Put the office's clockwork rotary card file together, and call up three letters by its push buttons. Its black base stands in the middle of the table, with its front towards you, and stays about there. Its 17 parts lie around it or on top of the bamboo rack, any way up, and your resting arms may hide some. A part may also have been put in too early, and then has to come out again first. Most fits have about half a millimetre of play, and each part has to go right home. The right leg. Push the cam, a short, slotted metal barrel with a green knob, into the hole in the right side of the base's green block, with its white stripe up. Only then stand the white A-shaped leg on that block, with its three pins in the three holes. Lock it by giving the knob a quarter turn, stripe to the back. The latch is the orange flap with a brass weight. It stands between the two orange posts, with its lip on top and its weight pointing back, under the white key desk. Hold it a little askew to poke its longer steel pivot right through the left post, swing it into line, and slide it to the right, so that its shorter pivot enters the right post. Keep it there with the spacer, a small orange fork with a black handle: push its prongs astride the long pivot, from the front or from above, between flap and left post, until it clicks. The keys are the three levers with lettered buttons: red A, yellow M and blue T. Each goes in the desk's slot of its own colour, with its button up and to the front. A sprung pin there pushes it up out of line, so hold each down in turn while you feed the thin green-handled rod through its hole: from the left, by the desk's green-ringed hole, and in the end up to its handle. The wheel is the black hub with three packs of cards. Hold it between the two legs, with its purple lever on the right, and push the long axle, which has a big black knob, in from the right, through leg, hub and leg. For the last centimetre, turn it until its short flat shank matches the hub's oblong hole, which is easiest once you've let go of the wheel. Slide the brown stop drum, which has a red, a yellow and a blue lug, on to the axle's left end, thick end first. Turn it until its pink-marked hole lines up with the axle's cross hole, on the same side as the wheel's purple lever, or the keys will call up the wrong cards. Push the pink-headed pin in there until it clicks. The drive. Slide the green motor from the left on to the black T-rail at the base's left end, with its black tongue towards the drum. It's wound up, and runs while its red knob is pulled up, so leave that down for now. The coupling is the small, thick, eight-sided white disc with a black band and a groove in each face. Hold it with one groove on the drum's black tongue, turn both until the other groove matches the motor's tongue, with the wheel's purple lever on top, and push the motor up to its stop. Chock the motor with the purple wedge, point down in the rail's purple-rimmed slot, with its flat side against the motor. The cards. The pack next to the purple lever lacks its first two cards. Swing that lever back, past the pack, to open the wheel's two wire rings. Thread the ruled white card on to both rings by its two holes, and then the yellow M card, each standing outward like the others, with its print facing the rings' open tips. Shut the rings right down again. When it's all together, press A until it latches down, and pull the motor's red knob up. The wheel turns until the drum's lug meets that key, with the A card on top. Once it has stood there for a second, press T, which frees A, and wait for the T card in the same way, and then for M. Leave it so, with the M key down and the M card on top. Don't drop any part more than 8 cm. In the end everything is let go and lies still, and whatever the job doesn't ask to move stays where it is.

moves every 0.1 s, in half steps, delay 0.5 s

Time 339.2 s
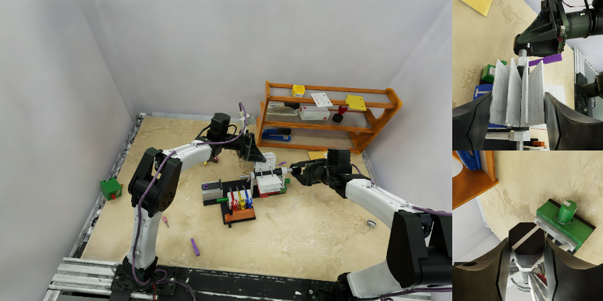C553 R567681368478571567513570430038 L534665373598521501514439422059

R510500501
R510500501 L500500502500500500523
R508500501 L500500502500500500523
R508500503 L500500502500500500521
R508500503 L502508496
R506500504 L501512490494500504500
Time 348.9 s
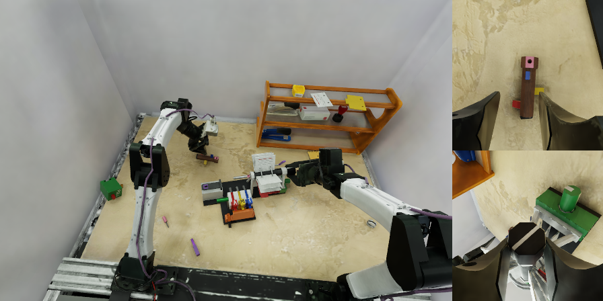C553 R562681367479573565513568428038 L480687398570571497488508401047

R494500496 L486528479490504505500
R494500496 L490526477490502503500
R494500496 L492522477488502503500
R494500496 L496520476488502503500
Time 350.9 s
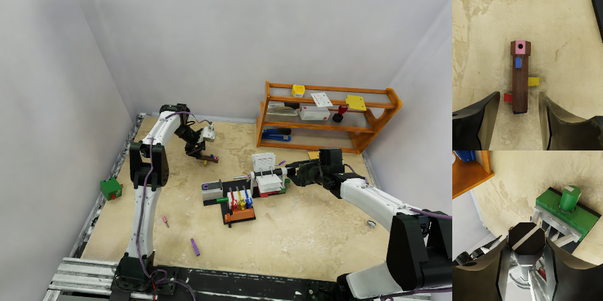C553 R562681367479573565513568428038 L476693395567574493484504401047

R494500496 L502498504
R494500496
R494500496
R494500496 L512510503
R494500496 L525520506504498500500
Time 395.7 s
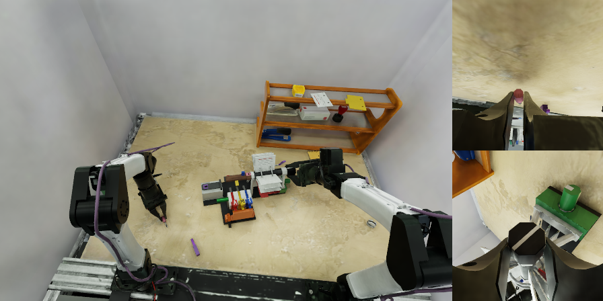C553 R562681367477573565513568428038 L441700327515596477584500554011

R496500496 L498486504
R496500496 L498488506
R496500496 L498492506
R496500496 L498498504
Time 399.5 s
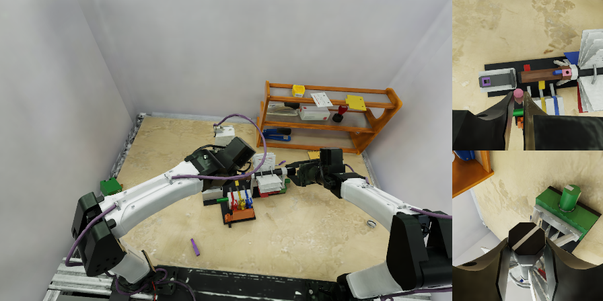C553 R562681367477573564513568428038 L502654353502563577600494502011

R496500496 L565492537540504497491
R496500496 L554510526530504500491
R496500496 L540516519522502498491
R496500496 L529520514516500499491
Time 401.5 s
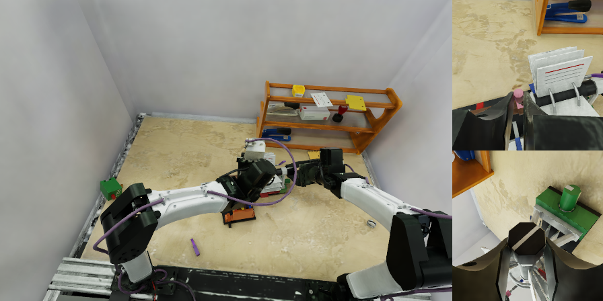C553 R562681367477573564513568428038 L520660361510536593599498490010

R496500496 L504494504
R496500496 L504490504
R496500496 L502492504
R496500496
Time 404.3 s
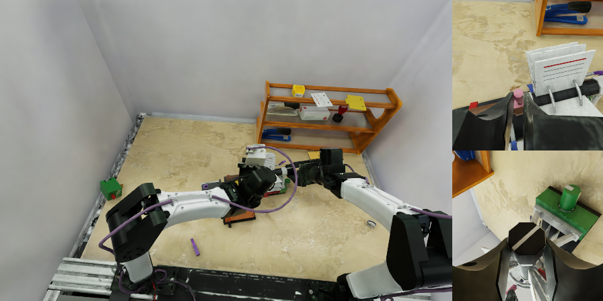C553 R562681367477573564513568428038 L521664361509531595600498491010

R496500496 L500512500
R496500496 L498514500
R496500496 L498514498
R496500496 L498516496
R496500496 L498520494
R496500496 L497524492
R496500496 L498528494
R496500496 L498532496496504504491
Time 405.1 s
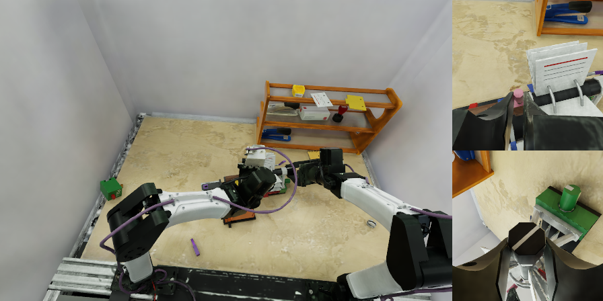C553 R562681367477573564513568428038 L521665361509530595600498491010

R496500496 L498536498494504506491
R496500496 L500540498494504506491
R496500496 L500540500492504507491
R496500496 L500540500492504507491
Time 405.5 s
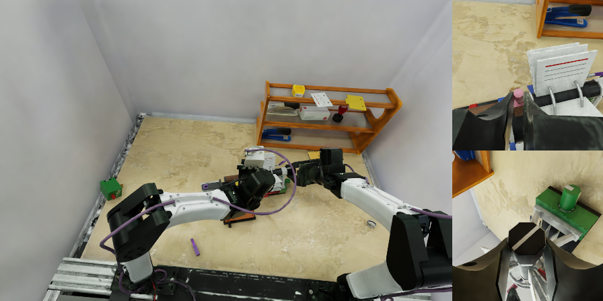C553 R562681367477573564513568428038 L521665361508528596600496492010

R496500496 L500540500490504507491
R496500496 L500540498490506507491
R496500496 L502540498490506507491
R496500496 L502540498490506507491
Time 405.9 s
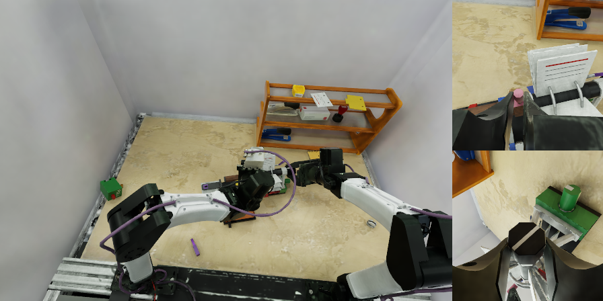C553 R562681367477573564513568428038 L520665360508526596600496493011

R496500496 L500538498490506507491
R496500496 L502540496490506507491
R496500496 L502538496490506507491
R496500496 L502538496490506507491
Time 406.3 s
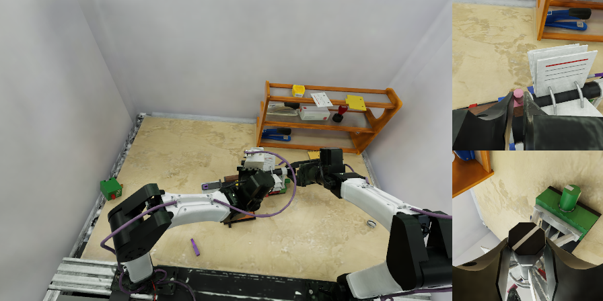C553 R562681367477573564513568428038 L520665360508526596600496493011

R496500496 L502538496490506507491
R496500496 L502538496490506507491
R496500496 L502538496490506507491
R496500496 L500532496491506511491
R496500496 L500526498491506513491
R496500496 L500524496495506510491
R496500496 L502520494497506508491
R496500496 L499526490496506506491
R496500496 L497530490496506504491
R496500496 L491534493492504503491
R496500496 L486536495486504503491
R496500496 L488532497482504505491
R496500496 L492528497480506506491
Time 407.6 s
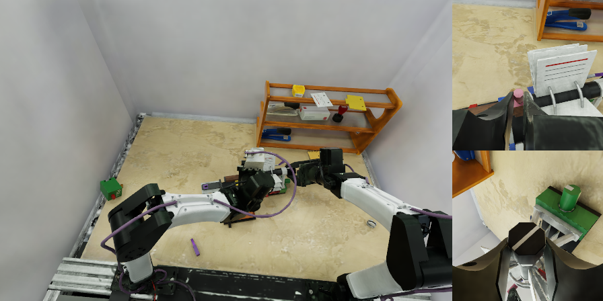C553 R562681367477573564513568428038 L521665360508525596600497493010

R496500496 L496526498483506507491
R496500496 L498524498485506509491
R496500496 L498528494487508509491
R496500496 L497532490489508511491
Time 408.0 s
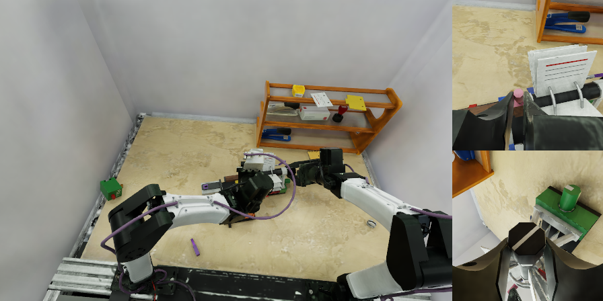C553 R562681367477573564513568428038 L520665360508524597600494494010

R496500496 L499536488491508511491
R496500496 L497534488491508511491
R496500496 L497534488491508511491
R496500496 L495534490489506511491
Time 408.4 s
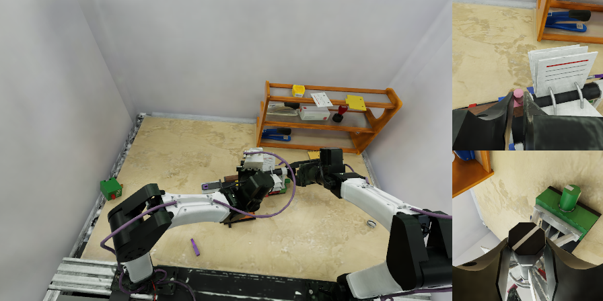C553 R562681367477573564513568428038 L520665360507525596600495494010

R496500496 L493534492489506511491
R496500496 L493534492489506511491
R496500496 L493534490489506511491
R496500496 L495534490489506511491
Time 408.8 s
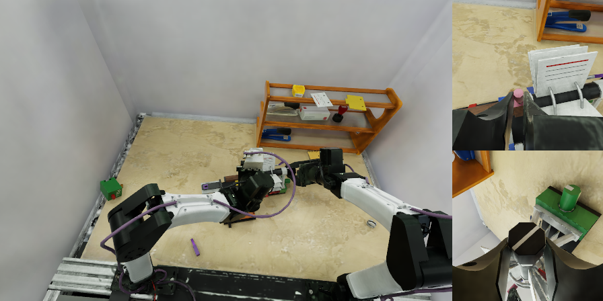C553 R562681367477573564513568428038 L520665360508525596600495494011

R496500496 L497534490489506511491
R496500496 L497532490491506509491
R496500496 L497532490491506509491
R496500496 L497532490491506509491
R496500496 L497532490491506509491
R496500496 L497532490491506509491
R496500496 L495532490489506509491
R496500496 L495532490489506509491
R496500496 L495532490489506509491
R496500496 L497532490491506509491
R496500496 L497532490491506509491
R496500496 L499526492493506511491
R496500496 L502522496493506515491
R496500496 L499528492495506512491
R496500496 L497534490497506510491
R496500496 L491538491495506508491
R496500496 L487542491492504507491
R496500496 L485540493486504507491
R496500496 L486540495483504509491
R496500496 L492532497483504509491
R496500496 L496524500483504511491
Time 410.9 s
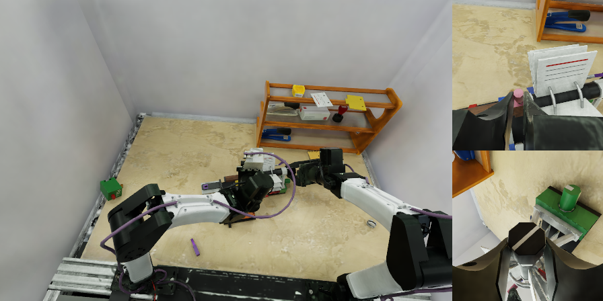C553 R562681367477573564513568428038 L520665360508524597600495493011

R496500496 L498528496487504513491
R496500496 L497532490491506515491
R496500496 L497534488493504513491
R496500496 L497534488493504513491
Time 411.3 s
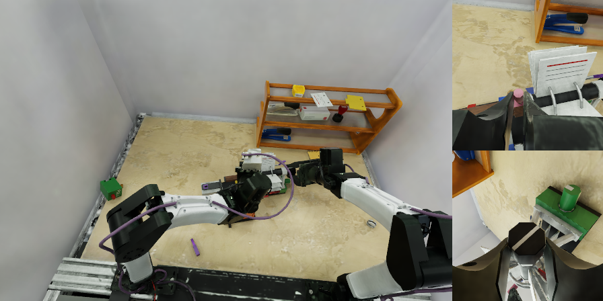C553 R562681367477573564513568428038 L520665360509524597599492493010

R496500496 L493536490493504515491
R496500496 L493536490493504515491
R496500496 L493536490493504515491
R496500496 L491536491493504515491
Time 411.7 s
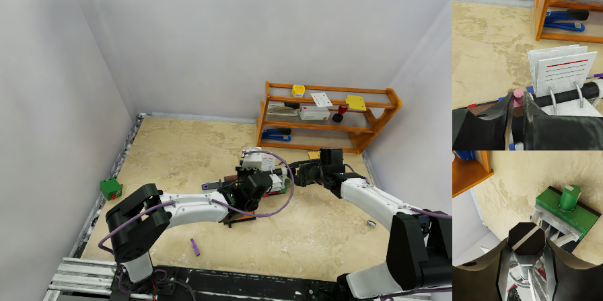C553 R562681367477573564513568428038 L520665361509526596599493492010

R496500496 L493536490491504513491
R496500496 L491536491491502513491
R496500496 L491536491491502515491
R496500496 L493534490491502513491
R496500496 L493534492493502513491
R496500496 L493534492493502513491
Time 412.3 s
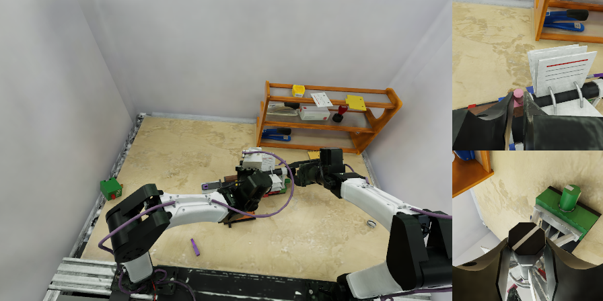C553 R562681367477573564513568428038 L520665361510526596599493492011

R496500496 L493534492493502513491
R496500496 L491536491491502513491
R496500496 L493530492489502515491
R496500496 L494524494487502517491
R496500496 L498512500489502513491
R496500496 L502500504491502511491
R496500496 L501484508496498504491
R496500496 L499472508
R496500496 L497474508
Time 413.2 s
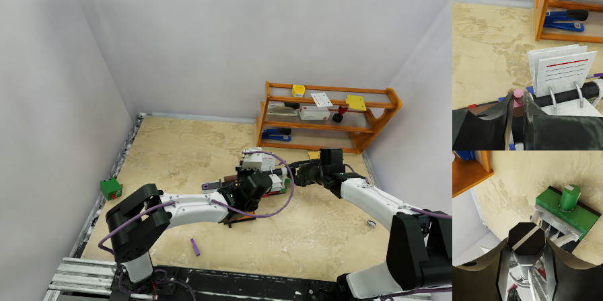C553 R562681367477573564513568428038 L520666360510526596599494492010

R496500496 L497474508504496500491
R496500496 L498474506504496500491
R496500496 L500474506504496500491
R496500496 L500474504504496498491
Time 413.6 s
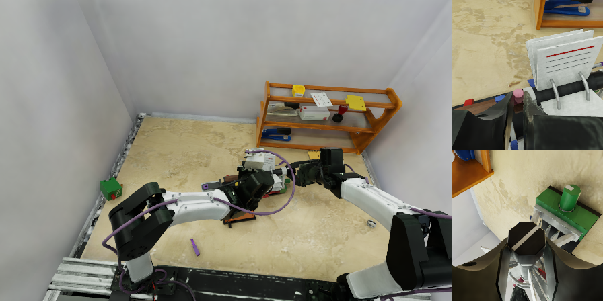C553 R562681367477573564513568428038 L521669360511533594599499489011

R496500496 L502476504504496498491
R496500496 L502476502504496498491
R496500496 L504476502504496498491
R496500496 L504476500504496498491
R496500496 L504474500504496498491
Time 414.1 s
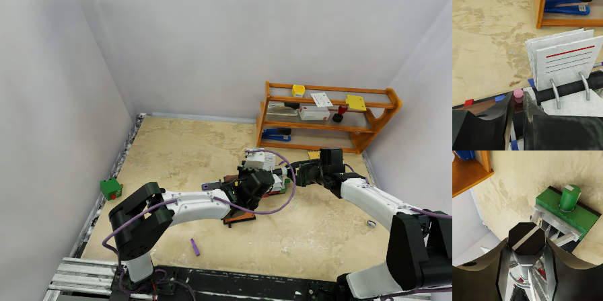C553 R562681367477573564513568428038 L521669360511533594599499489010

R496500496 L502476500506496498491
R496500496 L500476498506496498491
R496500496 L498476500506496498491
R496500496 L496476500506496498491
R496500496 L496476502506496498491
R496500496 L494476502506496498491
R496500496 L494478504506496498491
R496500496 L492478505504494498491
R496500496 L494478506506494498491
R496500496 L496478506506496498491
R496500496 L498480504506496498491
R496500496 L502482504506496498491
R496500496 L500486500506496496491
R496500498 L500490498506496496491
R496500496 L496494494506496498491
R496500496 L493498492
R496500496 L491502491
R496500496 L491502493
R496500496 L491502493
R496500496 L491502493
R496500496 L491502493
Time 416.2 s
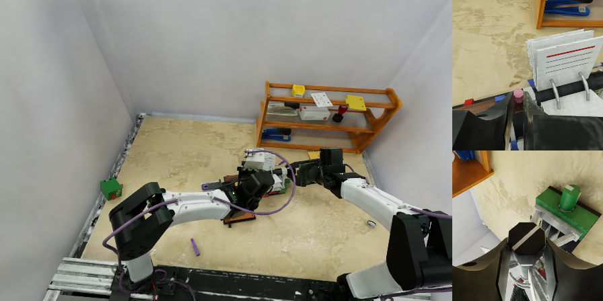C553 R562681367477573564513568428038 L521669360511532594599498490010

R496500496 L491502493
R496500496 L491502493
R496500496 L491502493
R496500496 L491502493
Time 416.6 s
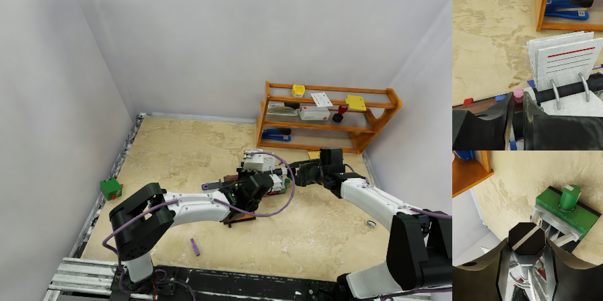C553 R562681367477573564513568428038 L521669360510530595599497490011

R496500496 L491502493
R496500496 L491502493
R496500496 L491502493
R496500496 L491502493
R496500496 L491502493
R496500496 L496502496498500502491
R496500496 L500500500500500500491
R496500496 L500500500500500500514
R496500496 L500500500500500500505
R496500496
R496500496 L502488504502498498495
R496500496 L500488504
R496500496 L500490504
R496500496 L500490504
R496500496 L497486490
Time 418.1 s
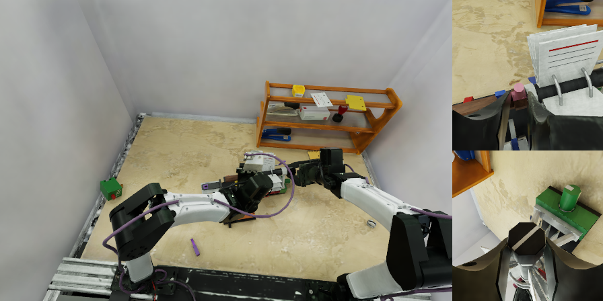C553 R562681367477573564513568428038 L520671360511532594599498489018

R496500496 L492484479502496500500
R496500496 L490482471502494500500
R496500496 L492482473
R496500498 L490478477502496496500
R496500496 L493462486507494489500
R496500496 L499448488511494483500
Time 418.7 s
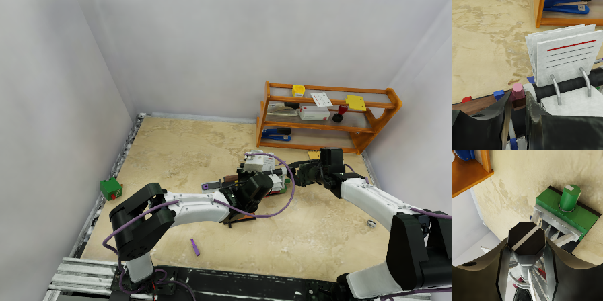C553 R562681367477573564513568428038 L521671359511532594599498489015

R496500496 L503438488512494479500
R496500496 L505434488514496477500
R496500496 L503430490514494477500
R496500496 L502432496514494477500
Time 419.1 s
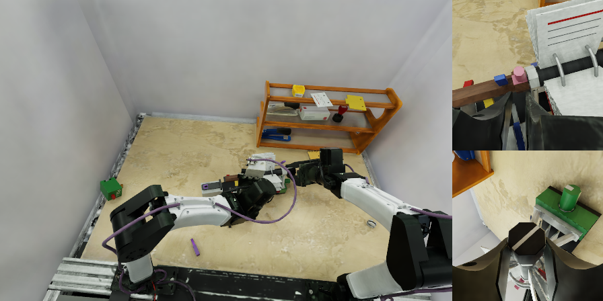C553 R562681367477573564513568428038 L519676354509537592599506488015

R496500496 L502434502514494477500
R496500496 L502436506514494477500
R496500496 L502438506514492477500
R496500496 L504438506514494477500
